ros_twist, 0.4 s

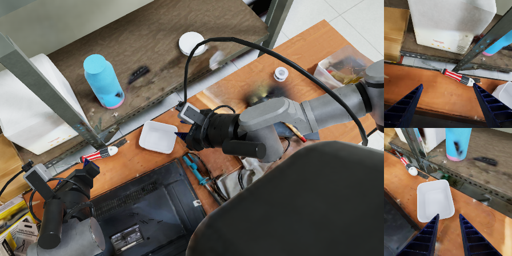R 411 -115 95, 66 40 -64, 51 -86 -2, 38. L 457 191 140, 73 -12 -67, 6 -97 24, 89. Camera 146 29 922, 28 -20 -94, -58 -82 0

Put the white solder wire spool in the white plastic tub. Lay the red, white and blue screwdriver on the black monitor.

right_twist: {linear: {x: -0.003, y: -0.146, z: 0.000}, angular: {x: -0.02, y: 0.26, z: -0.26}}
right_gripper: {position: 0.064}
left_twist: {linear: {x: 0.017, y: -0.026, z: -0.025}, angular: {x: -0.27, y: 0.22, z: 0.27}}
left_gripper: {position: 0.048}
